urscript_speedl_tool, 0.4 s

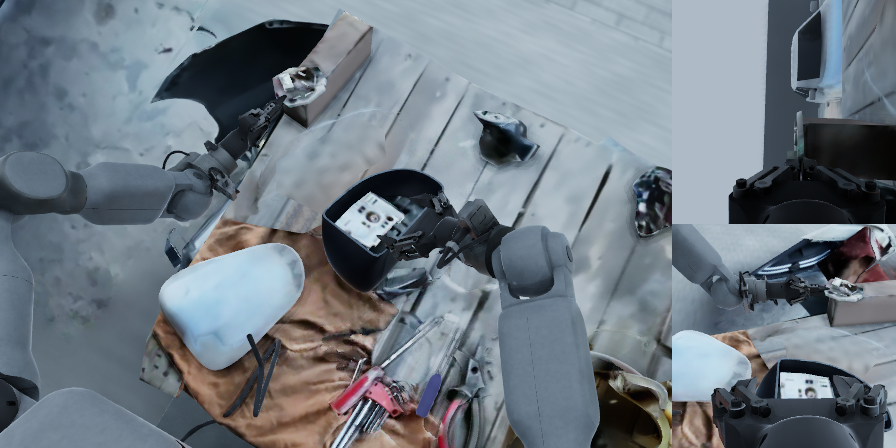R 101 1087 404, -54 71 45, 65 1 76, 89. L -109 1248 727, 66 0 75, 1 100 0, 5. Camera 1370, 0 94 34, 100 0 0

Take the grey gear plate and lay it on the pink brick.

speedl(in_tool([0.000, 0.000, 0.000, 0.00, 0.00, 0.00]), a=5) # right
rq_move(0) # right
speedl(in_tool([0.001, 0.014, 0.000, 0.00, 0.01, 0.01]), a=5) # left
rq_move(255) # left
